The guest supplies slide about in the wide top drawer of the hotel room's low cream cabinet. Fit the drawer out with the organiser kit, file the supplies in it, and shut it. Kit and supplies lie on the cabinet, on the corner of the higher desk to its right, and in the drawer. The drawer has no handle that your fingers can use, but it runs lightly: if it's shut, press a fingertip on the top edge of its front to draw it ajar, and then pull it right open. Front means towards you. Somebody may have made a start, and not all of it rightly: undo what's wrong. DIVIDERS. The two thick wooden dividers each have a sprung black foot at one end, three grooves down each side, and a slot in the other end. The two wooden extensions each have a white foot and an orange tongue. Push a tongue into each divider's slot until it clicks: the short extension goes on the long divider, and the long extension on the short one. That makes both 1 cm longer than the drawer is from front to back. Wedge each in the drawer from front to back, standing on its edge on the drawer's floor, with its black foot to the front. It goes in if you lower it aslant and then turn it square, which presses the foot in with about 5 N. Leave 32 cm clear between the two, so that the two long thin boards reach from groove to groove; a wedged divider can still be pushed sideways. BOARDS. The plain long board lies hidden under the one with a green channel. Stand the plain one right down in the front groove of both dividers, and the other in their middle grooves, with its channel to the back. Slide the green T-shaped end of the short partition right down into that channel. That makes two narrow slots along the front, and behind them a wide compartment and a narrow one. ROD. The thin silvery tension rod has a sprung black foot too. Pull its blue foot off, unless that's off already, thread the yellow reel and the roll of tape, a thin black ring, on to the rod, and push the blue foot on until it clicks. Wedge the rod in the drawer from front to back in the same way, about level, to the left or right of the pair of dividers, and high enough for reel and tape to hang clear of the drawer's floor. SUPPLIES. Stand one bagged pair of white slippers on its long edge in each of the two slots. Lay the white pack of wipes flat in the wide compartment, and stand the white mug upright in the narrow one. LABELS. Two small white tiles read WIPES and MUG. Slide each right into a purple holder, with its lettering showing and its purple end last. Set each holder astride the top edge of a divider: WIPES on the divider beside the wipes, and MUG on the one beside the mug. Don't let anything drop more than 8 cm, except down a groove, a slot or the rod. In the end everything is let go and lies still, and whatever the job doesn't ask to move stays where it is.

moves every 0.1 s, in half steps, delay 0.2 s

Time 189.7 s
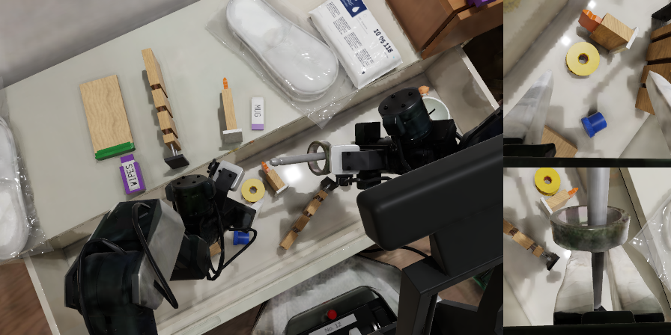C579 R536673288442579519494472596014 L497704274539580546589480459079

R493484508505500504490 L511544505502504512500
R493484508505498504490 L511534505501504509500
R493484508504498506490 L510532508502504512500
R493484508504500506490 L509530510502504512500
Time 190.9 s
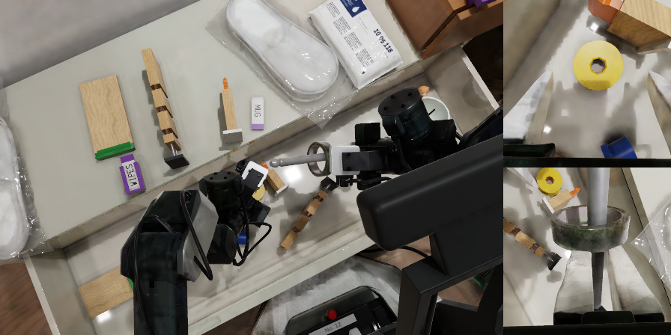C579 R536673287442579518494473596014 L501722278526586545588498453079

R494484510505500504490 L503504499
R494486508
R494484508505500504490
R491482511506500507490
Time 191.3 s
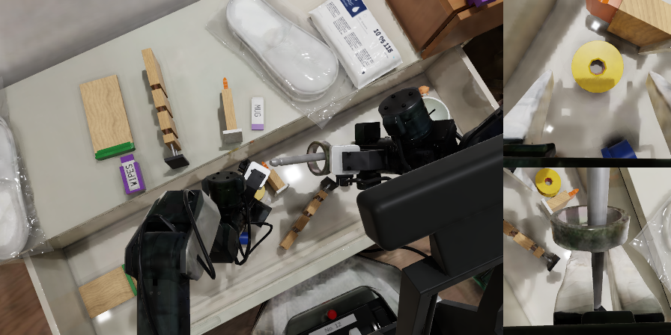C579 R536673288442579519494473596014 L501723278526586544588499452079

R491482511506500507490
R494484510505500504490
R493484508505500504490
R493484508505500504490
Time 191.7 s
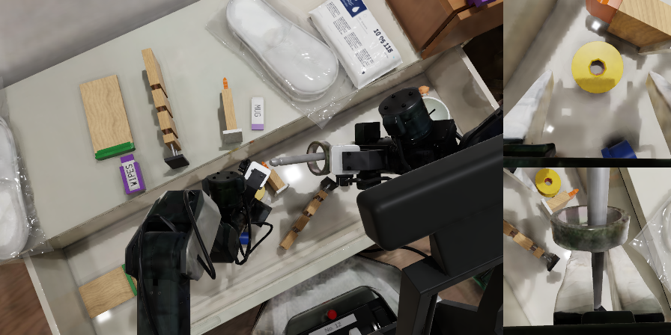C579 R536673288441579519494473596014 L501724278525586544588499452079

R494484510505500504490
R492484510505500504490
R492482510504502506490
R491482511506502507490
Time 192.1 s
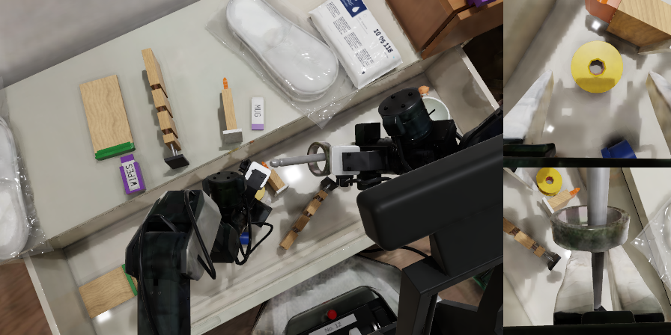C579 R536673287442579518494473596014 L501724278525586544588499452079

R492482510507500505490
R494484508505500504490
R493484508505500504490
R493484508505500504490
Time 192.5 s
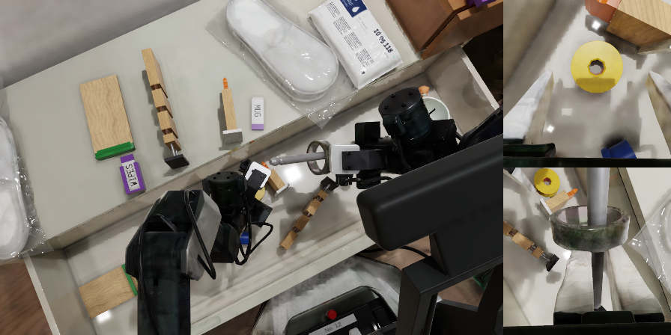C579 R536673288441579519494472596014 L501724278525586544588499452079

R493484506505500504490
R493484508504500506490
R493484508504498506490
R493484508505500504490
R494484508505500504490
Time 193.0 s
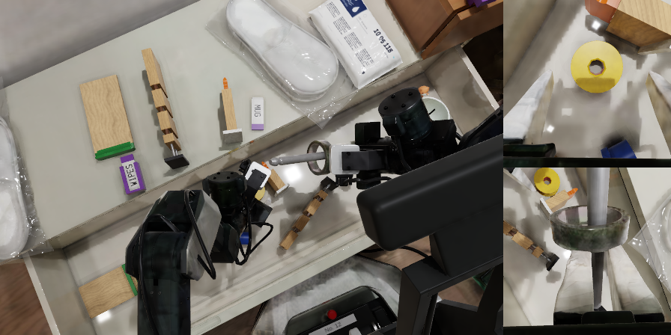C579 R536673288441579519494472596014 L501724278525586544588499452079

R494486508505500504490
R494484508505500504490
R494484508505500504490
R494484508505500504490 L501522503
R494484508505500504490 L502540505
R494484508504500506490 L502548501
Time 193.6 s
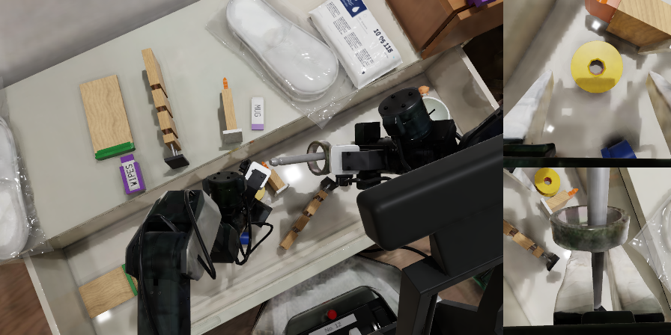C579 R536673288442579519494472596014 L501724279525586545588499452079

R493484508504500506490 L498530499
R493484508505500504490 L496522505
R493484508505500504490 L499520508
R494486508505500504490 L499520508
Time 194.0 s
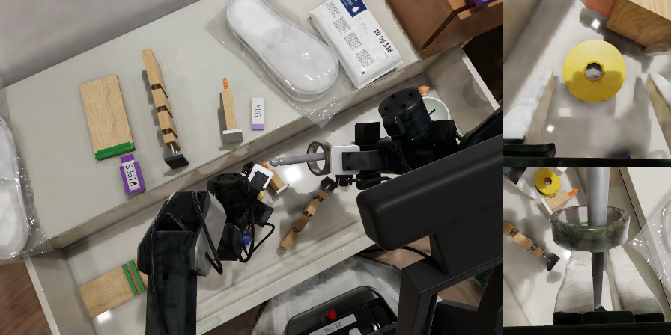C579 R536673288441579519494472596014 L502731279525586544588499452079

R494484510505500504490 L500520500
R494484508505500504490 L499518502
R492484510505500504490 L498516504
R492484510504500506490 L498516504
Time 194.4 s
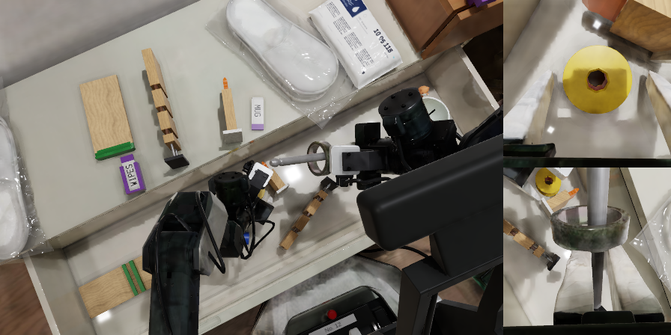C579 R536673288442579519494472596014 L503735280525586544588499452079

R492484510504500506490 L497514501
R494484510505500504490 L497508501
R492484510505500504490 L497504501
R492484510504500506490 L497502501500500500460
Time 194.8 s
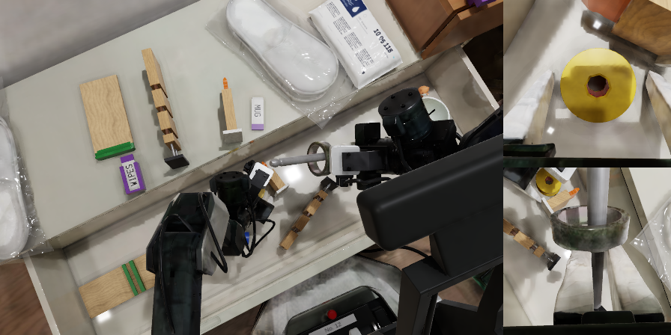C579 R536673288442579519494473596014 L503737280525586544588499452079

R491482511506500507490 L498500499500500500460
R492482510507500505490 L496500498500500500460
R494484510505500504490 L496500498500500500460
R494484508505500504490 L496500498500500500460
